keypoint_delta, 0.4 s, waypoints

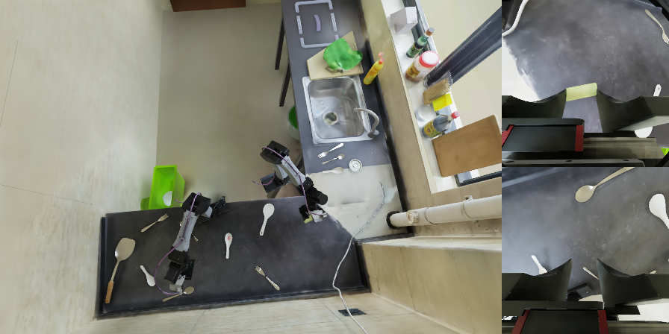R -332 1490 -138, -3 91 -40, -99 1 10, 52. L 332 1546 112, 15 57 -81, -97 -9 -24, 61. Camera 1632, 0 97 26, 100 0 0

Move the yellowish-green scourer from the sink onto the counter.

R576488476511499509519497483 L479515428464507518460496480
